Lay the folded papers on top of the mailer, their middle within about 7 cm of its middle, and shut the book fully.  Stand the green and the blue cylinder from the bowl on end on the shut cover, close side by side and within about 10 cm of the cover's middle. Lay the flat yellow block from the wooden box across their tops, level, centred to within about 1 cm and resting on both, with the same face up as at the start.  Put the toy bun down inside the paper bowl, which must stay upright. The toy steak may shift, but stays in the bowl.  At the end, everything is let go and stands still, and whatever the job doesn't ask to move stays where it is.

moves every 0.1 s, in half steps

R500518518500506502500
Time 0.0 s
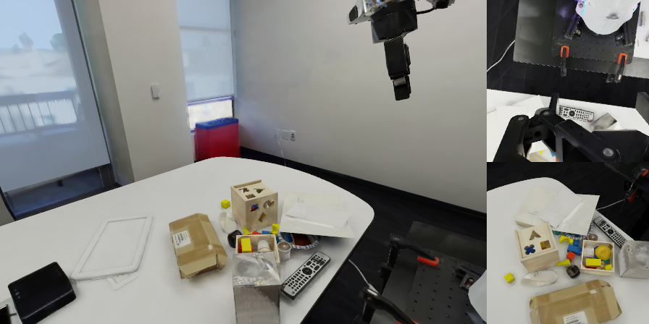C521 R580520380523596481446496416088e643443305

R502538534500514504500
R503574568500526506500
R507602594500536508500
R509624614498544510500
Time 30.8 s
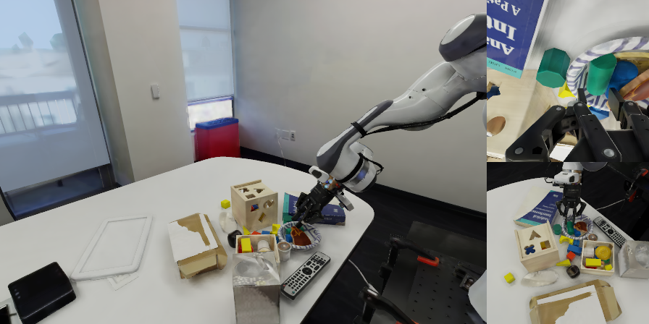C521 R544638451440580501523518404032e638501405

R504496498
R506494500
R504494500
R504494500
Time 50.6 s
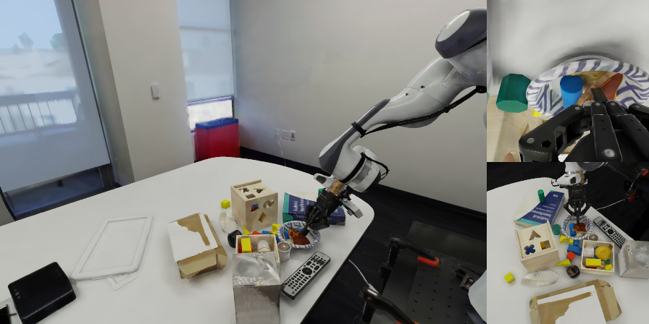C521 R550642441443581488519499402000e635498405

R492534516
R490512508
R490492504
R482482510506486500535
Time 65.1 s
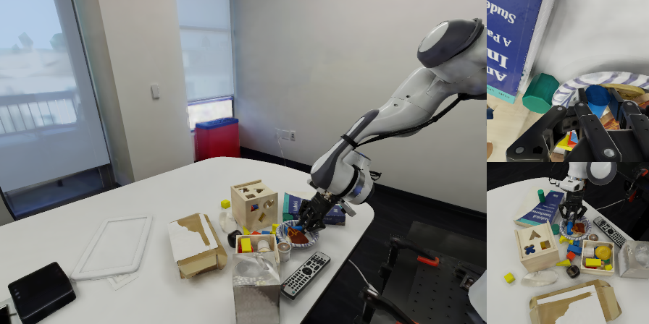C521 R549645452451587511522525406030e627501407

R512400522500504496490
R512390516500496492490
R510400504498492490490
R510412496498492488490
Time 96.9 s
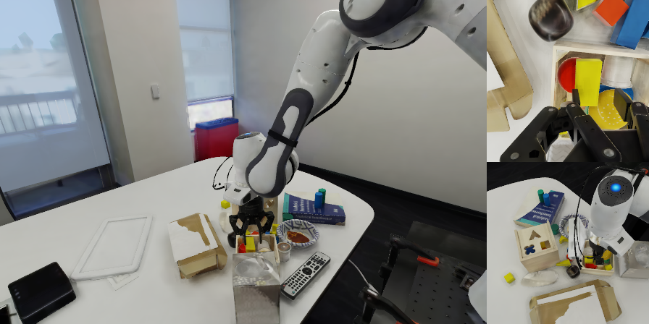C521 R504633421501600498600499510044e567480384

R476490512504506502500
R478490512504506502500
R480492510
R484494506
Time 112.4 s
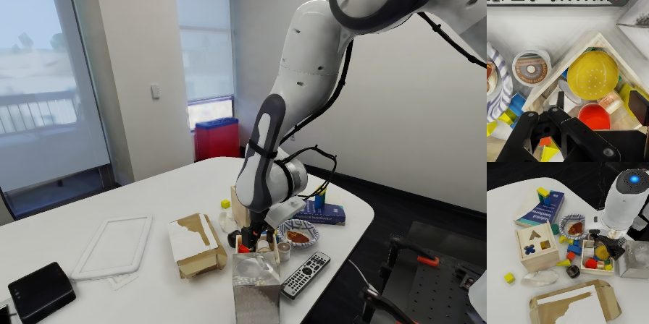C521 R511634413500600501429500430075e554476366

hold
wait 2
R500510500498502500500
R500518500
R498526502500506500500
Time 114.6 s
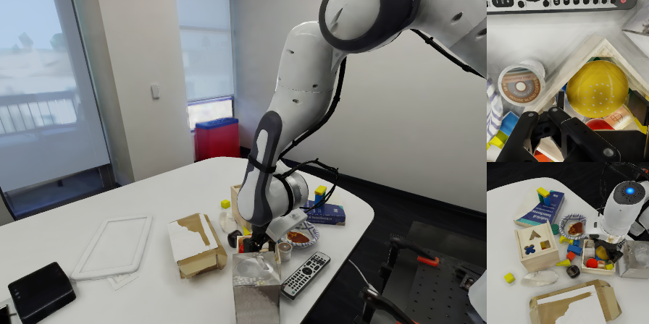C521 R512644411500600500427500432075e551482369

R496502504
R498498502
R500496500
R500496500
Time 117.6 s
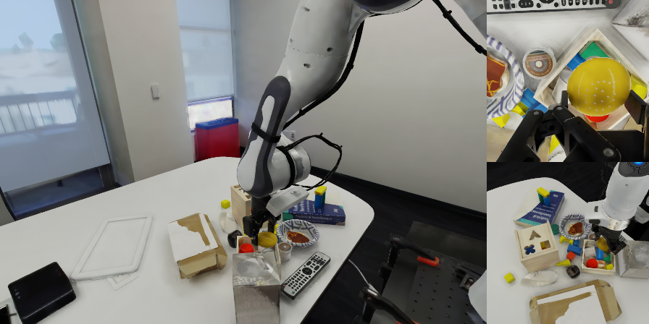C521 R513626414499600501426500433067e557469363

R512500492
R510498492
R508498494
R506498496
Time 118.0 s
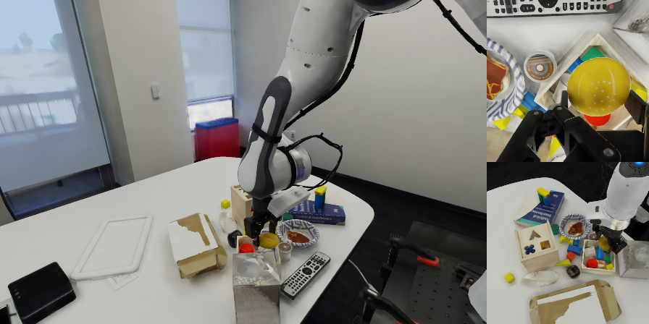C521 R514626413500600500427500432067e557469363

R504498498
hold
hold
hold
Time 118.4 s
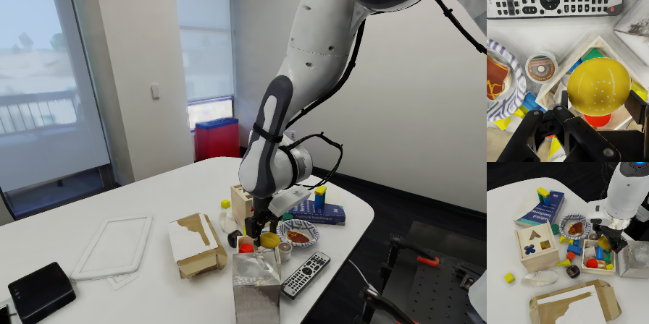C521 R514626413500600500427500432067e557468363

hold
hold
R514494518500504500490
R530488536500510500490
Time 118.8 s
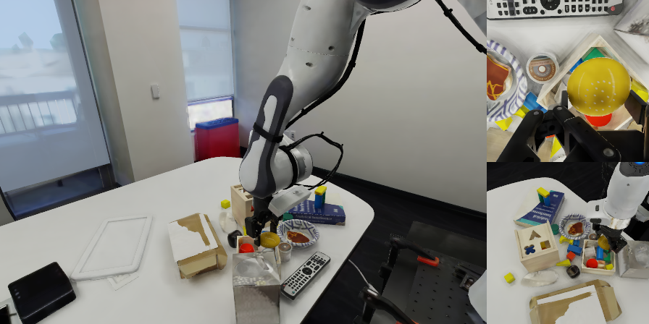C521 R515626414501600501426501433067e558468363

R559478570498518502490
R581470593498524502490
R599486611498530502490
R607506619498532502490
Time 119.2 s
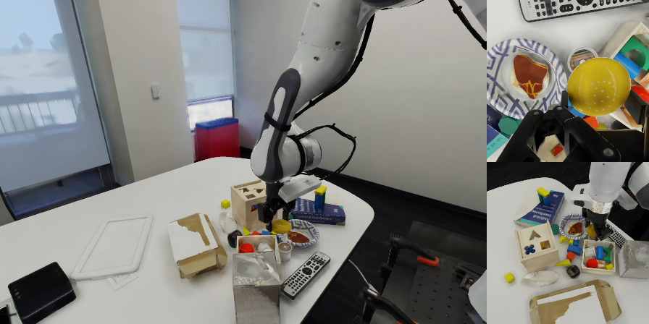C521 R527623427502600501418502443067e562467369

R595534609498528504490
R579558599498524504490
R555578584498520504490
R535590570498516504490
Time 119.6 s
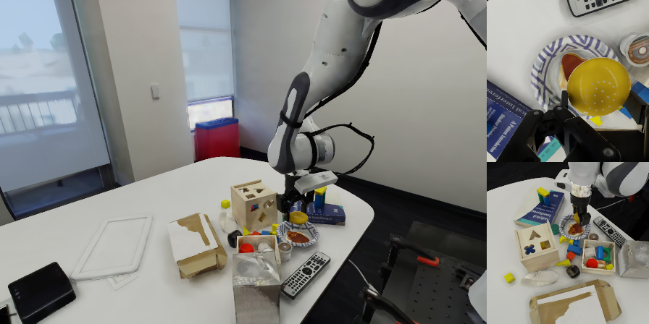C521 R543626441502600500411502455067e567470377

R510598550498510506490
R494602536500504506490
R484596524500502506490
R482590520502500506490
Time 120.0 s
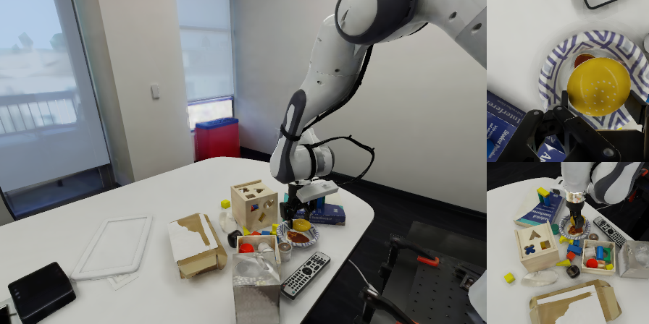C521 R546637444503600498409502458067e566479383

R480576520504500508490
R482566520504500508490
R484556518504500508490
R484550518504500508490
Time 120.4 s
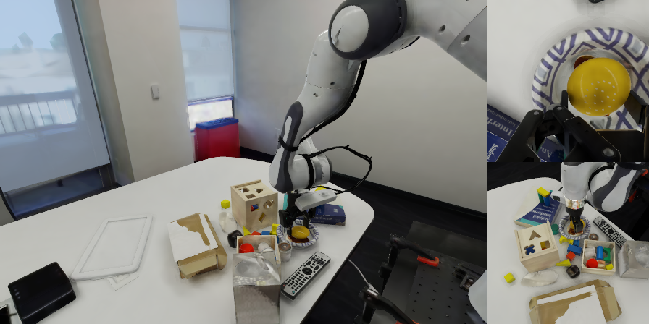C521 R546644444503600499409502458067e565485386

R484540516504500508490
R486534516502498508490
R486528514502498508490
R486524514502500508490
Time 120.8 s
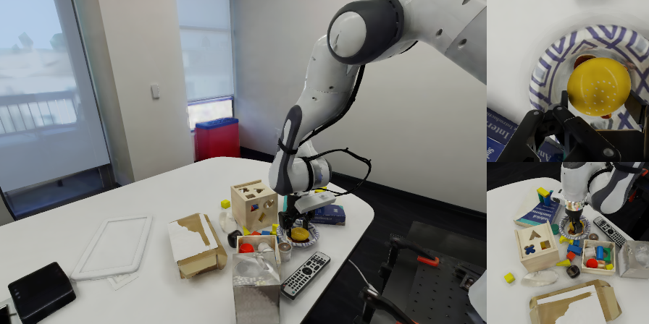C521 R545646445503600499409502458067e565487387

R488522512502500508490
R488522512502500506490
R490522510502500506490
R494516508
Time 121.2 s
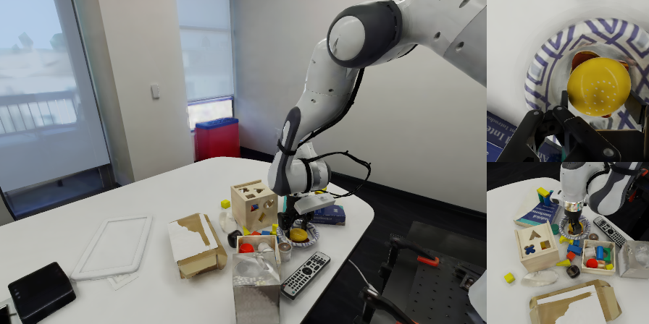C521 R544647446500600499409500458067e565488388

R496510504
R498506502
R500506500
R500506498
R500504498
R500504498
R500504498
R500504498
R500504498
R500504498
R500504498
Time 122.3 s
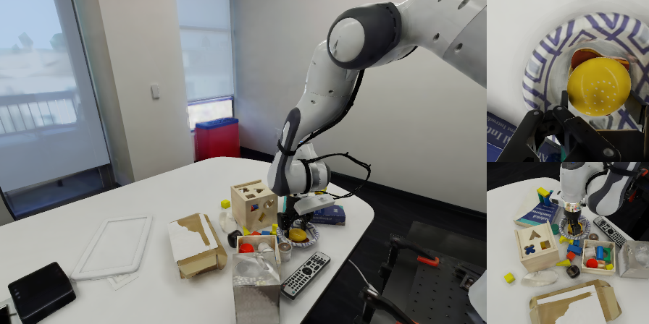C521 R544648447499600500409499458067e566489388

R500504498500500498514
R500502500500500498510
R500502500500500498510
hold
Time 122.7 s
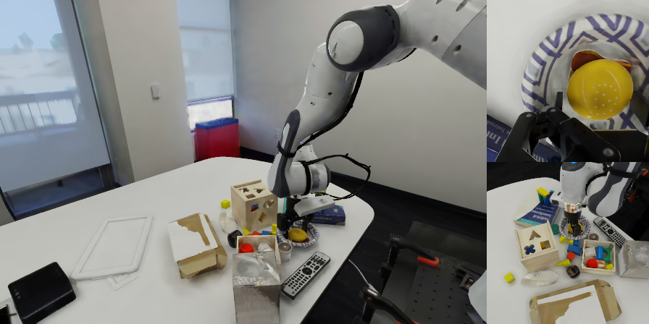C521 R544649446500600499409500458077e565490388

R500476498
R500454496
R502434494
R504418490
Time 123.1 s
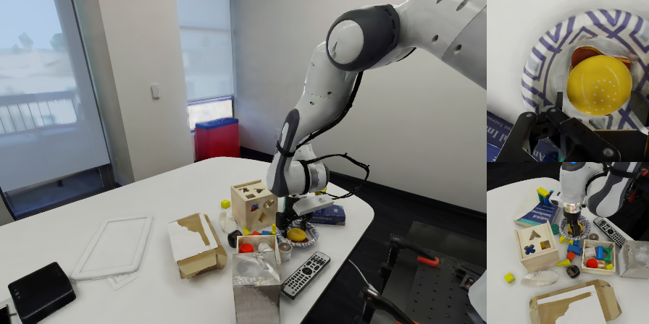C521 R543647447499600501409500458077e565488388

R506392480
R506370472
R504356466
R502350460494502498500
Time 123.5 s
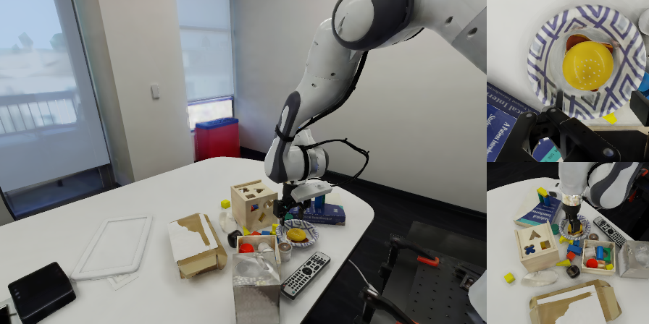C521 R540634448499600503410500457077e566479383

R506362458494502498500
R512376458494504496500
R518402460494504496500
R522422464494502494500
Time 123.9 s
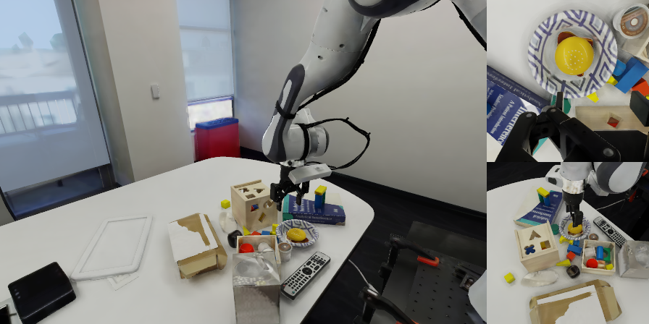C521 R537619447497600502410499457077e568468376

R524446468494502494500
R526462472494502494500
R526472474494502494500
R526478476496502494500
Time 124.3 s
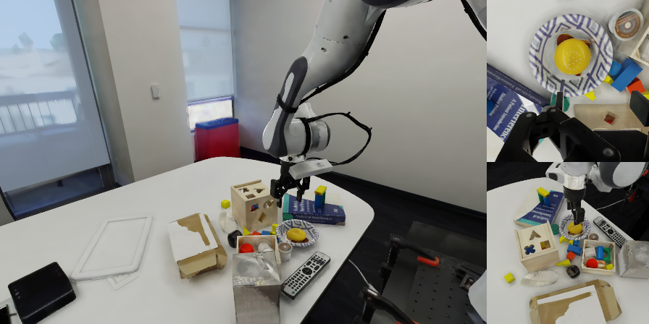C521 R538616446497600502410498457077e569465374

R524478476496502494500
R522476478496502494500
R518478480496502496500
R510480486
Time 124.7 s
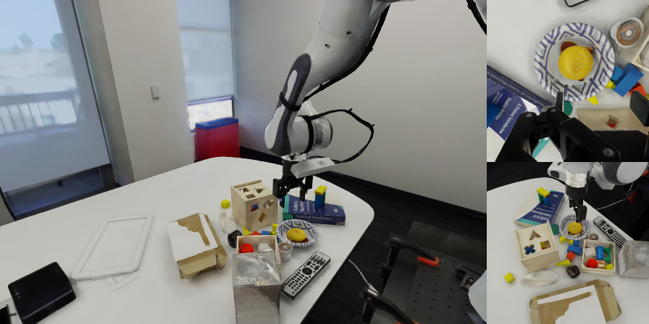C521 R540614443500600501409500458077e570463373

R506488492
R502496498
hold
R498506502
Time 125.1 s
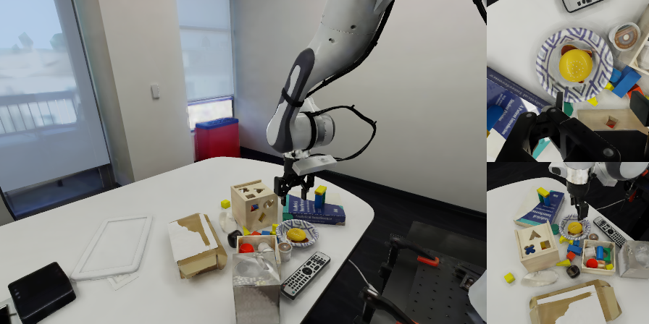C521 R541613442500600500409500458077e571462372

R498506504
R498506504
R498506504
R498506504
R498506504
R498506504
R498506506
R498504506
R496504506
R496502506
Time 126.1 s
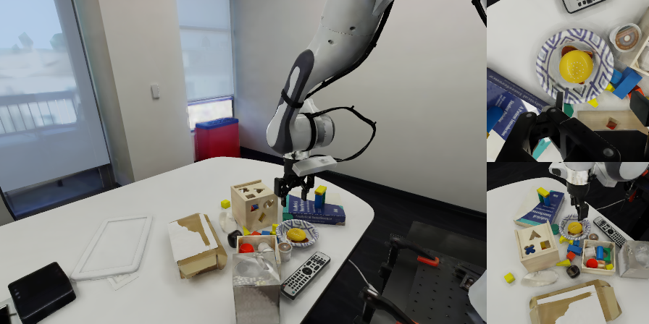C521 R541613442500600500409500458077e570462372

R496500506
R498500504
hold
hold
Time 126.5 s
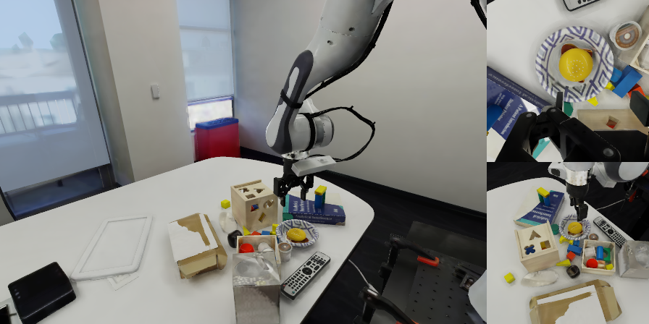C521 R540613443500600500409500458077e570462372

hold
hold
hold
hold
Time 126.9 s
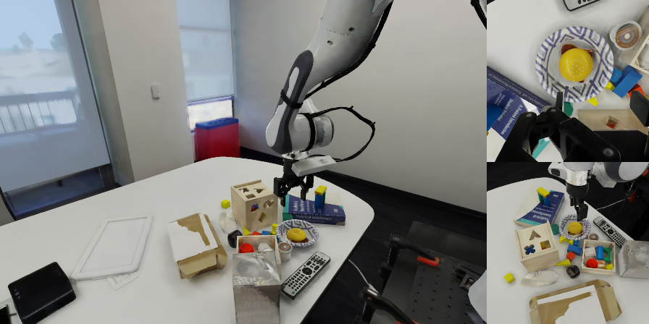C521 R540613443500600500409500458077e570462372

hold
hold
hold
hold
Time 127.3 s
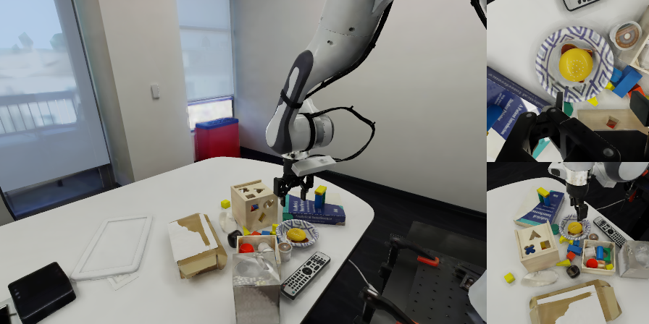C521 R540613443500600500409500458077e570462372

hold
hold
hold
hold
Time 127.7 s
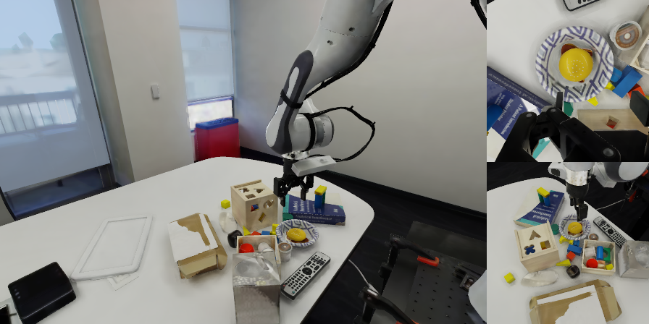C521 R540613443500600500409500458077e570462372

done
